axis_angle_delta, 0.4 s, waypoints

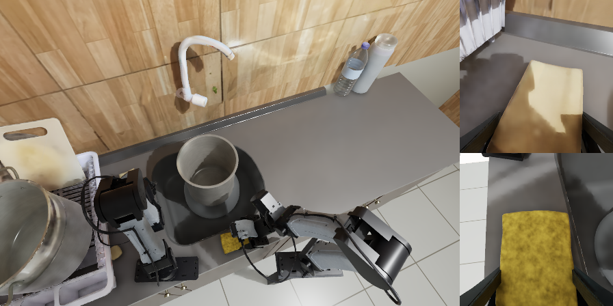R 86 -8 16, -18 68 -72, 97 24 -1, 58. L 292 390 17, 66 60 -45, 67 -74 1, 71. Camera -89 42 901, 51 -3 -86, -4 -100 1

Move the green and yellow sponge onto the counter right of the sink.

right position: -0.1 0.0 0.1; rotation: 1.00 0.03 -0.06 0.3; gripper: 2.9
left position: 0.2 -0.1 -0.3; rotation: -0.16 0.64 -0.75 2.1; gripper: 3.0
